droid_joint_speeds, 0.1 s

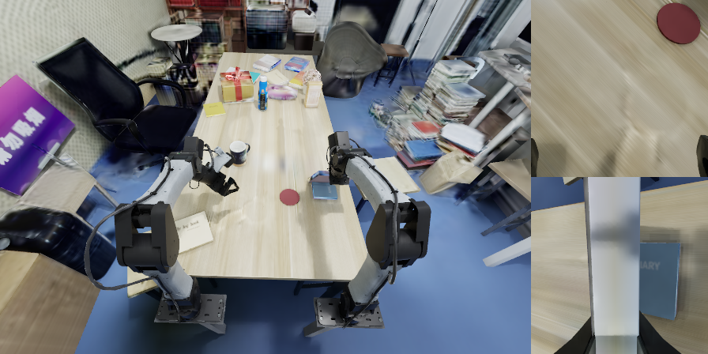R joints 7 101 87 -48 19 97, 437 -253 167, 48 -27 -83, -86 2 -50, 18. L joints 1 95 77 -47 32 34, 386 170 163, 36 -52 -77, -68 -72 16, 98. Camera -113 34 802, 64 -1 -77, 2 -100 3

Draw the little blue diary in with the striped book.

[0.05, -0.53, -0.57, 0.03, 0.00, 0.08, 1.00, 0.00, 0.00, 0.00, 0.00, 0.00, 0.00, 0.00]
